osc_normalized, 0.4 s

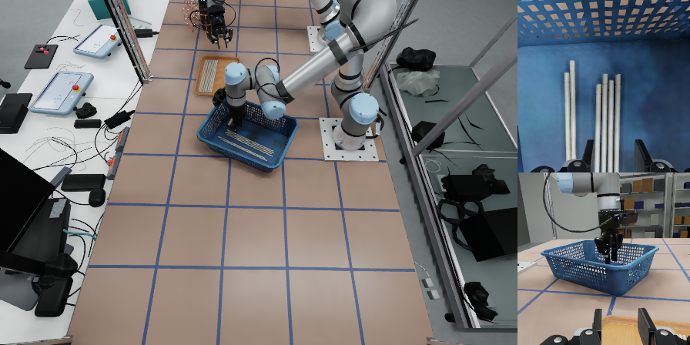R 612 -81 158, -21 97 -14, 98 21 -5, 35. L 520 372 73, 0 0 -100, -47 -88 0, 39. Camera 459 1128 1024, -3 -48 -87, -100 0 4

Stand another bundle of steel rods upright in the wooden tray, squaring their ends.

[0.000, 0.000, 0.000, 0.000, 0.000, 0.000, 0.18, 0.001, -0.002, -0.038, 0.000, 0.000, 0.000, 0.13]
